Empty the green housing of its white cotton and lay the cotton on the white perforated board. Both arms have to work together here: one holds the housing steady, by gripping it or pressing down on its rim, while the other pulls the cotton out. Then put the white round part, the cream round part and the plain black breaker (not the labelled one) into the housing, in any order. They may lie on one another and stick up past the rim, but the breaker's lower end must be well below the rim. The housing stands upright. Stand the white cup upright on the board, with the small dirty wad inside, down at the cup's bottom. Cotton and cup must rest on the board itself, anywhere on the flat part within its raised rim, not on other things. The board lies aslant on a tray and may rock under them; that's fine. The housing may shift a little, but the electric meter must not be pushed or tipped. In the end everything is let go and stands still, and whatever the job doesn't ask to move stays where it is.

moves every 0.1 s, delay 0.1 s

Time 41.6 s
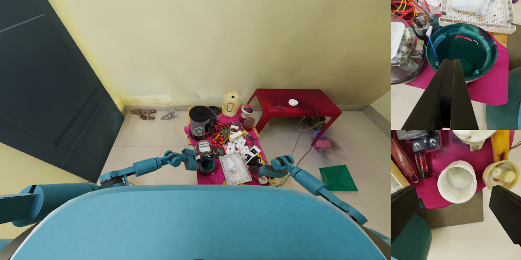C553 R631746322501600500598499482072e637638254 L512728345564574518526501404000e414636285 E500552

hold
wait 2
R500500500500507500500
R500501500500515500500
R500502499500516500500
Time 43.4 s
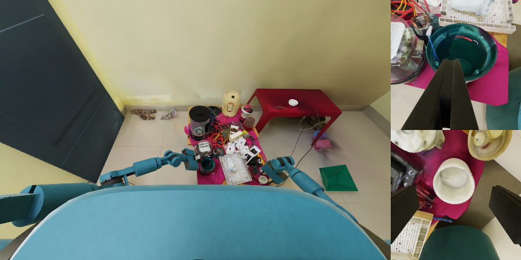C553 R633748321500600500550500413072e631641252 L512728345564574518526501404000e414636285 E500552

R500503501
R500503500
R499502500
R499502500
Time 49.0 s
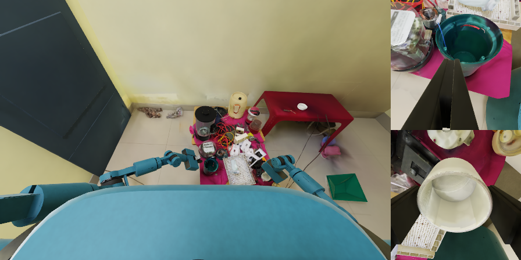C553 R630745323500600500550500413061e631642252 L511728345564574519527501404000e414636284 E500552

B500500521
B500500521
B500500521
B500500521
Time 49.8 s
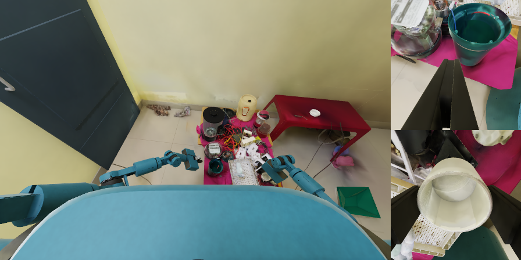C554 R630749327500600500551500414061e631646256 L510732348564574519528501404000e414640286 E500552

B500500521
B500500522
B500500521
B500500521
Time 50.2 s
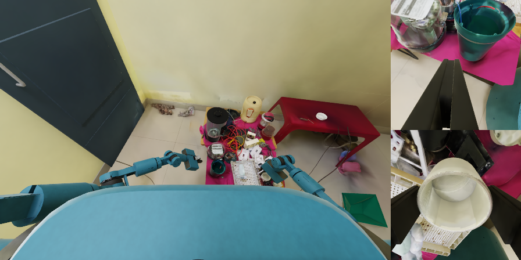C554 R630749327500600500551500414061e631646256 L510732348564574519528501404000e414640286 E500552

B500500521
B500500521
B500500521
B500500521
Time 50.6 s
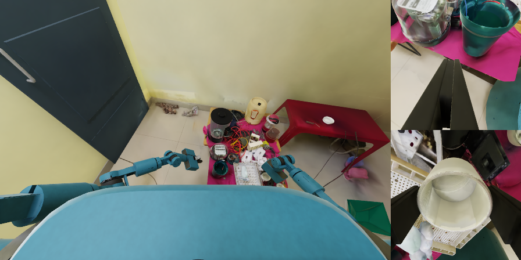C554 R630749327500600500551500414061e631646256 L510732348564574519528501404000e414640286 E500552

B500500521
B500500516
B500500510
B500500506
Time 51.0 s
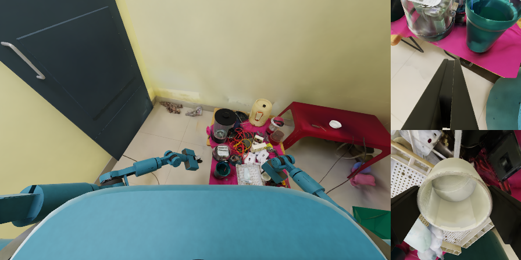C554 R630749326500600500550500414061e631646255 L510732348564574519528501404000e414640286 E500552

hold
hold
hold
hold
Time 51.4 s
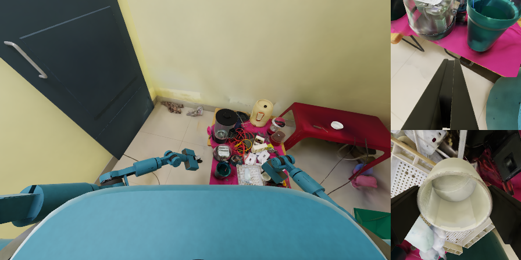C554 R631749325500600500550500413061e631646254 L511732348564574519527501404000e414640286 E500552

R496501496501504499500
R491501493501508499500
R490502492501507500500
R489502491501507500500
R489502490501508500500
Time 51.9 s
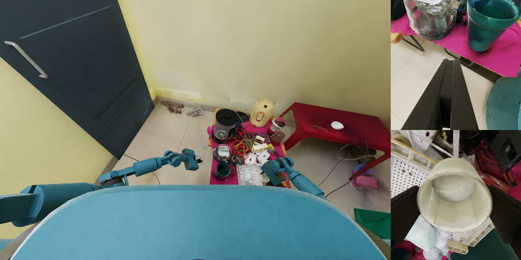C554 R628749322501600502539501408061e629647250 L511732348564574519527501404000e414640286 E500552

R490502492501508500500
R490502492501508499500
R489503491501508499500
R488503491501507500500
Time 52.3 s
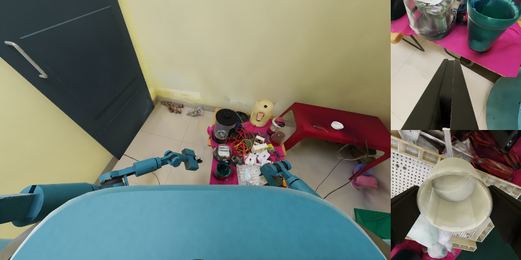C554 R623750319503600503527503404061e626649245 L511732348564574519527501404000e414640286 E500552

R489502492501507500500
R489502492501508500500
R489502492501508500500
R490504491501508499500
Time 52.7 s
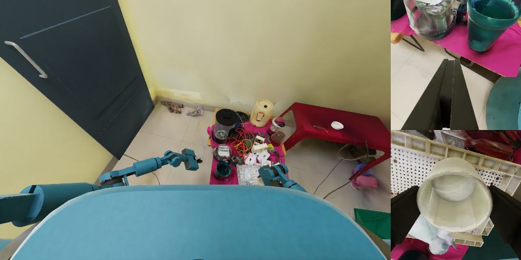C554 R619750316504600505515504401061e623651241 L511732348564574519527501404000e414640286 E500552

R490506491501509499500
R490506493501508500500
R494509497501503500500
R498513499
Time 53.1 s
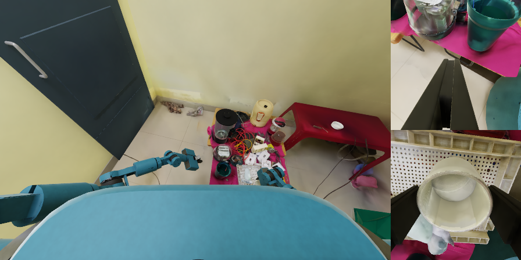C554 R616753313505600506505506400061e619652238 L511732348564574519527501404000e414640286 E500552

R499512499
R499509499
R500505500
R500505500
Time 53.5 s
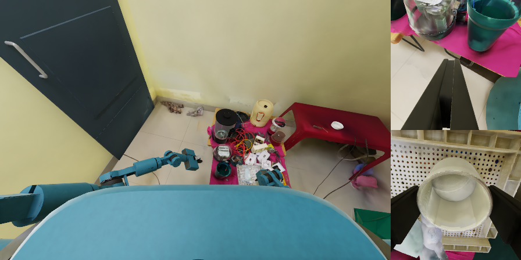C554 R616757312505600506505506400061e618652238 L511732348564574519527501404000e414640286 E500552

R500505501
R500503500500500500514
R500501500500500500512
R500500500500500500506
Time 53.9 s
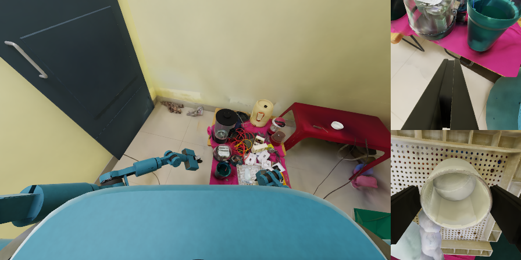C554 R616759312505600506505506400072e617652239 L511732348564574519527501404000e414640286 E500552

hold
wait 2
R500494500
R500488500
R500490499
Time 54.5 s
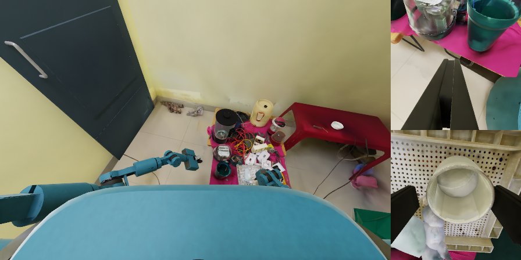C554 R614756313505600506505506400072e618652238 L511732348564574519527501404000e414640286 E500552

R500490499
R500488500
R500490500
R500489500
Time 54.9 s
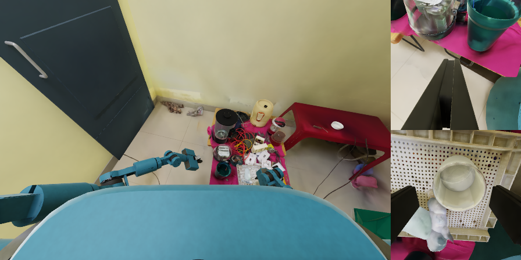C554 R614751313505600506505506400072e619652237 L511732348564574519527501404000e414640286 E500552

R500487500
R500490500
R500496500
hold
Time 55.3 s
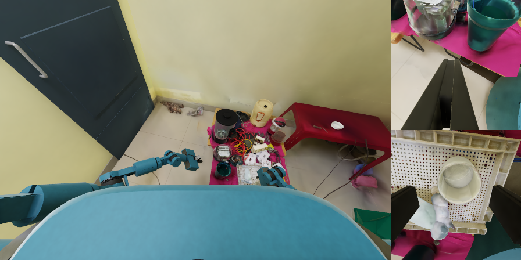C554 R614747313505600506505506400072e620652236 L511732348564574519527501404000e414640286 E500552

hold
hold
R516504498499502500500e506499502
R555512494496506500500e520496507
R593515489495511501500e534491512
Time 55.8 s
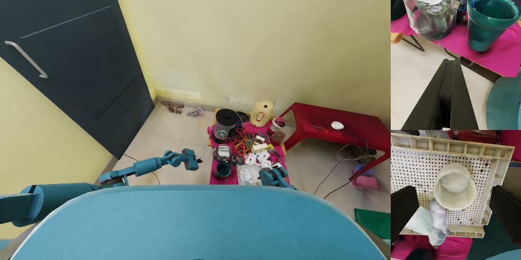C554 R625750310505600503501503400072e624651237 L511732348564574519527501404000e414640286 E500552

R607511485496515503500e539488512
R595505486499515504500e536487511
R561500491501511502500e524491507
R524499497500504500500e510496503
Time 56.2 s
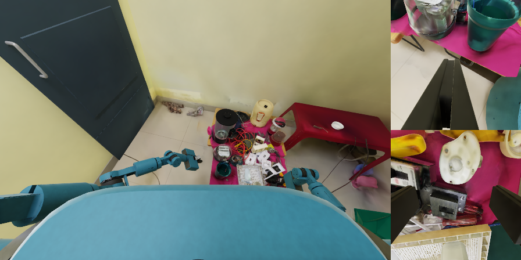C554 R662753305501600500482500402072e636647240 L511732348564574519527501404000e414640286 E500552

R504500500
hold
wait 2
R500503499500508500500
R501507498500516500500
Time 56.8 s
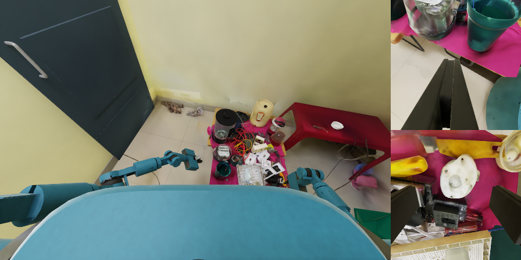C554 R663753305501600499476499403072e637646241 L511732348564574519527501404000e414640286 E500552

R501508498500518500500
R500508499500518500500
R500508499500518500500
R500508498500518500500
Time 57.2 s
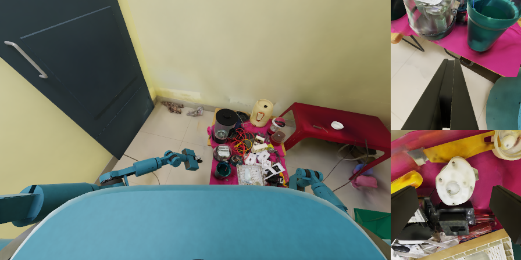C554 R664756304501600499450500413072e635647243 L511732348564574519527501404000e414640286 E500552

R500508498500518501500
R500508499500517501500
R501510500500510500500
R500513500
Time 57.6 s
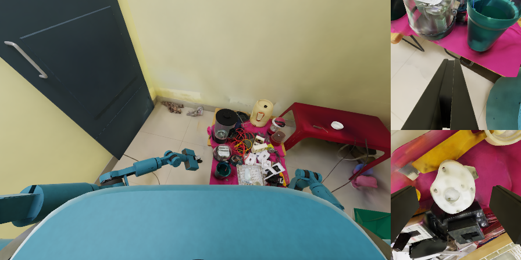C554 R664760303500600499432500427072e633648245 L511732348564574519527501404000e414640286 E500552

R499514500
R499513500
R500508501500500500493
R500502501500500500493
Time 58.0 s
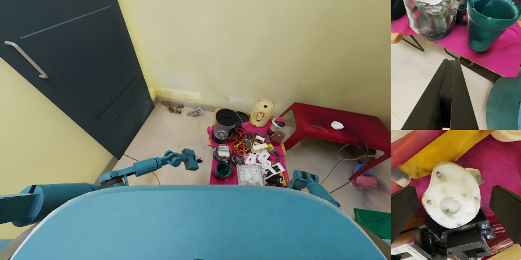C554 R664765303500600499431500427069e632648249 L511732348564574519527501404000e414640286 E500552

R499500501500500500487
R500500500500500500487
R500500500500500500487
R500500500500500500487
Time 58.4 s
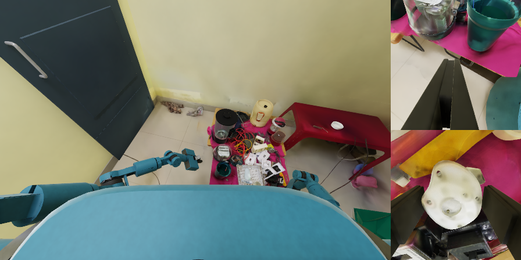C554 R664765303500600499431500427052e632648249 L511732348564574519527501404000e414640286 E500552

R500500500500499500487
R500500500500500500493
R500500500500500500493
R500495500500500500493
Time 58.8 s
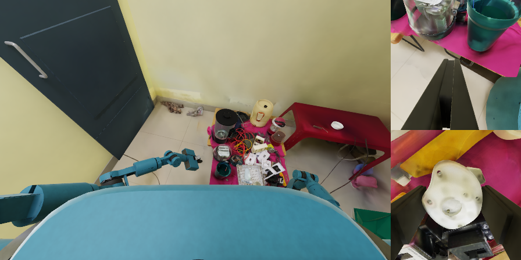C554 R664765304500600499432500427051e632648248 L511732348564574519527501404000e414640286 E500552

R500489500
R500488500
R500488499
R500487500
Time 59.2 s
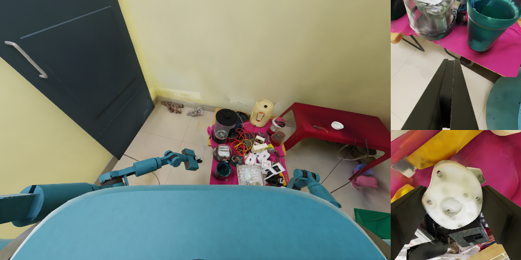C554 R663760304500600500432500427051e633648246 L511732348564574519527501404000e414640286 E500552

R501488500
R500488499
R500487499
R500489500
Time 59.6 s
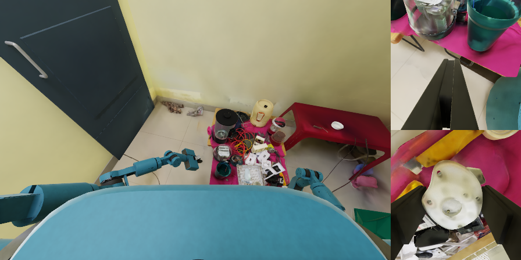C554 R663754304500600500432500427051e633648242 L511732348564574519527501404000e414640286 E500552

R501488500
R501487500
R500488499
R500495499
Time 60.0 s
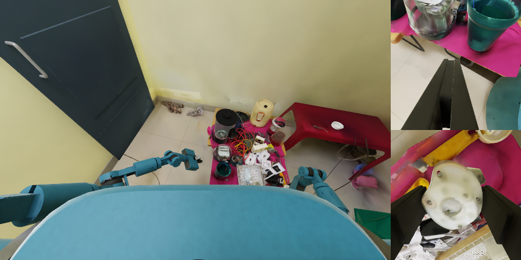C554 R663749304500600500432500427051e634648240 L511732348564574519527501404000e414640286 E500552

hold
hold
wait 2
R497499503e500500501
R488498512501499501490e499500505
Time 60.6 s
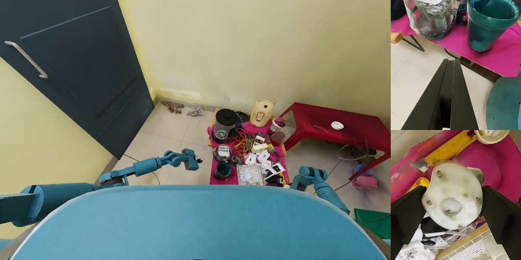C554 R663749304500600500431500427051e634648240 L511732348564574519527501404000e414640286 E500552

R476496525502499502490e497500511
R464492535502499502490e495500517
R453489542503499503490e493499521
R442486548503499504490e492498526
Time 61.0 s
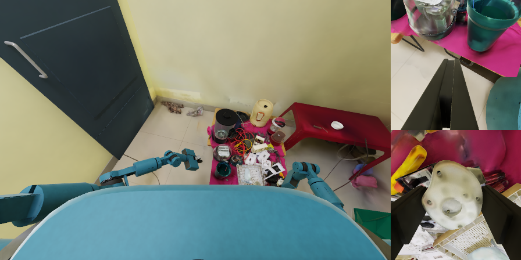C554 R649746317497600503432500427051e633647246 L511732348564574519527501404000e414640286 E500552

R433483549503498503490e490497530
R428480547503497503490e489496531
R422479542502497504490e487494534
R420477536501497503490e486492536
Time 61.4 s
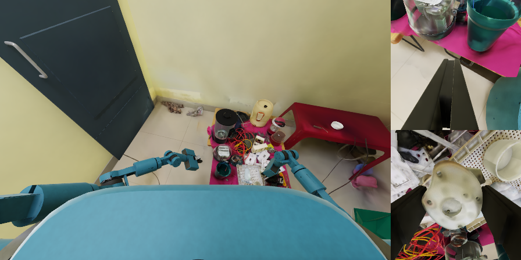C554 R618738337491599506433499425051e628645259 L511732348564574519527501404000e414640286 E500552

R418476530500496502490e485490537
R421477522500496501490e484489537
R425478514499497500490e483488535
R431480505498497499490e482487533
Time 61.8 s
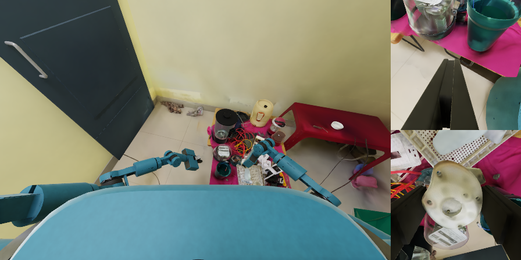C554 R584728346489599504436496423051e621641274 L511732348564574519527501404000e414640286 E500552

R439483499499496497490e483486530
R450488494499497496490e484486527
R459490491498498496490e485487525
R469493490499498495490e486488521
